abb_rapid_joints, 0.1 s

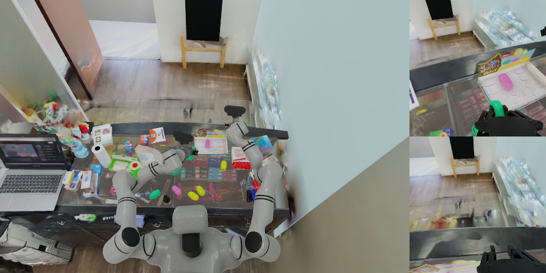R joints 83 79 -116 -44 -125 -71 217, 636 -191 138, 64 -4 -77, -7 -100 0, 29. L joints -70 -95 109 86 138 83 -222, 518 22 75, 60 -23 -76, -35 -94 1, 21. Camera -145 -20 1156, 57 -2 -82, 1 -100 3
T_ROB_R: MoveAbsJ [82.7,79.5,-115.8,-43.6,-124.9,-70.8,216.6], vmax, fine, tool0;
T_ROB_R: g_MoveTo 28.9;
T_ROB_L: MoveAbsJ [-70.3,-95.1,108.8,86.2,138.4,82.7,-222.0], vmax, fine, tool0;
T_ROB_L: g_MoveTo 20.9;

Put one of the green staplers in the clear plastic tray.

T_ROB_R: g_MoveTo 29.7;
T_ROB_L: MoveAbsJ [-78.6,-100.5,110.2,74.0,143.1,81.9,-226.8], vmax, fine, tool0;
T_ROB_L: g_MoveTo 9.8;
